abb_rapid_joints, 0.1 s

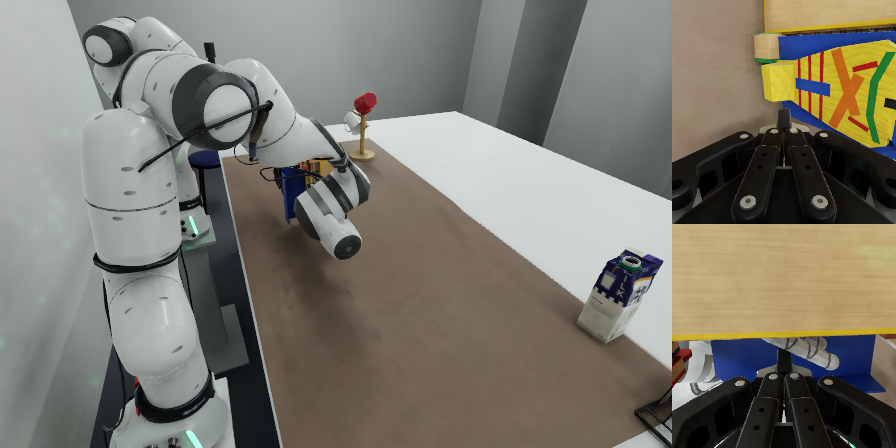R joints 12 9 17 -141 112 111 -62, 378 50 143, -1 100 -9, 0 -9 -100, 0. L joints -13 -26 -13 -162 -70 136 28, 337 165 95, 8 -65 -76, 2 -76 65, 0. Camera 146 -903 647, 28 80 -53, 95 -33 0
T_ROB_R: MoveAbsJ [12.1,8.5,17.1,-140.9,111.7,111.1,-62.4], vmax, fine, tool0;
T_ROB_R: g_MoveTo 0.0;
T_ROB_L: MoveAbsJ [-13.3,-26.4,-13.4,-162.5,-69.6,136.4,27.8], vmax, fine, tool0;
T_ROB_L: g_MoveTo 0.1;

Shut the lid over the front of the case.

T_ROB_R: MoveAbsJ [12.1,10.2,17.0,-140.3,111.8,111.1,-63.2], vmax, fine, tool0;
T_ROB_L: MoveAbsJ [-16.7,-24.6,-18.0,-161.7,-76.7,143.3,28.2], vmax, fine, tool0;
T_ROB_L: g_MoveTo 0.0;
